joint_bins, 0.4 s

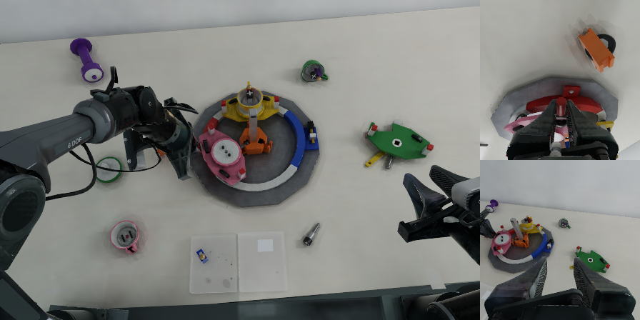R joints 12 17 -17 3 31 -3, 183 -256 223, 87 24 -42, 26 -97 -2, 37. L joints -17 112 -64 -23 35 -106, 343 110 55, 16 -27 -95, 98 19 11, 15. Camera 2 0 695, 43 2 -90, -4 -100 -4

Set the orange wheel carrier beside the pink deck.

128 128 128 128 128 128 93 127 128 127 128 128 127 73
